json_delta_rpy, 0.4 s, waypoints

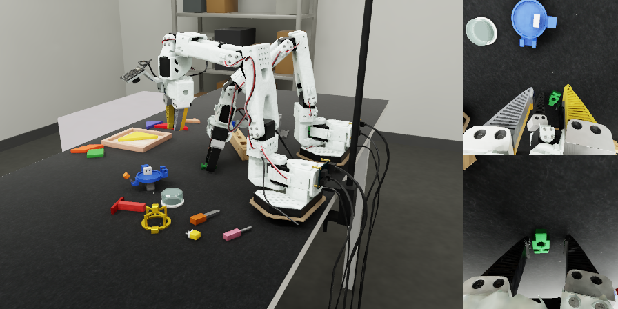R 186 18 14, 23 15 -96, -52 85 1, 28. L 221 82 111, 3 0 -100, 81 -59 2, 24. Camera -224 738 340, 42 -84 -35, -89 -45 0

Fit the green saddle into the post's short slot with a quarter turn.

{"right": {"position": {"x": -0.2, "y": 1.4, "z": -0.4}, "rotation": {"roll": -0.1, "pitch": -0.1, "yaw": 0.1}, "grip": 0.22}, "left": {"position": {"x": -0.1, "y": -0.4, "z": -0.3}, "rotation": {"roll": 0.0, "pitch": -0.1, "yaw": -0.5}, "grip": 0.21}}
